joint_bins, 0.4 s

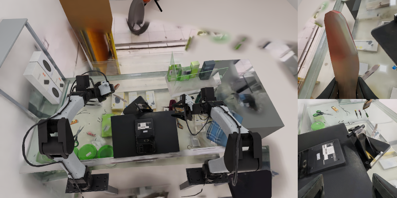R joints 0 84 54 -33 -67 -61, 298 -155 179, 18 92 -35, 98 -19 -2, 55. L joints -2 104 75 -16 41 65, 464 184 157, 51 -67 -54, -85 -29 -43, 21. Camera -103 -3 937, 53 -3 -85, -6 -100 0

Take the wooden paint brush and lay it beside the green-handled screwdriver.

128 128 128 128 128 128 147 132 156 174 88 86 168 0
